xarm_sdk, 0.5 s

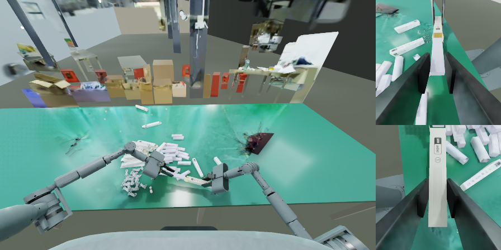R 418 -100 89, 13 60 -79, 98 -21 0, 28. L 463 110 129, -16 -78 -61, -98 20 0, 23. Base. Camera 71 1 880, 76 0 -65, 0 -100 -1
right.set_servo_cartesian([417.8, -100.4, 89.3, -179.9, -37.5, 77.6])
right.set_gripper_position(275)
left.set_servo_cartesian([462.9, 110.4, 129.0, -179.7, -52.7, -101.6])
left.set_gripper_position(226)
base.move(0.0, 0.0, 0.0)

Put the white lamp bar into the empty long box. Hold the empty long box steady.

right.set_servo_cartesian([417.8, -100.4, 89.3, -179.7, -37.5, 77.4])
right.set_gripper_position(255)
left.set_servo_cartesian([462.0, 106.0, 127.2, -179.8, -52.6, -101.5])
left.set_gripper_position(205)
